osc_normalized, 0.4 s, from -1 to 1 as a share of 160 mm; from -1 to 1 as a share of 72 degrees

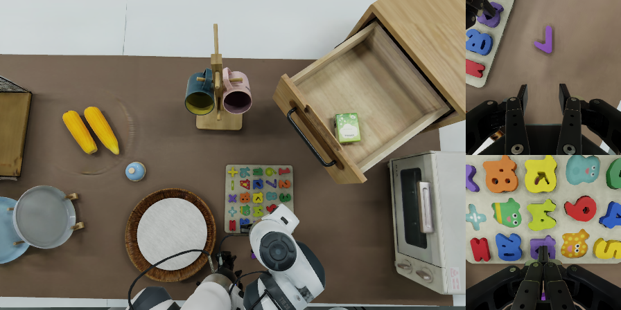R 373 -100 27, 0 0 -100, -1 -100 0, 1. L 262 -23 56, 9 -25 -96, -94 -35 0, 42. Camera 481 -15 859, 15 0 -99, 1 -100 0

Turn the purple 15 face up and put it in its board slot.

[-0.005, 0.001, 0.005, 0.000, 0.000, 0.000, 0.99, -0.096, 0.092, -0.042, -0.001, 0.001, 0.000, 0.03]
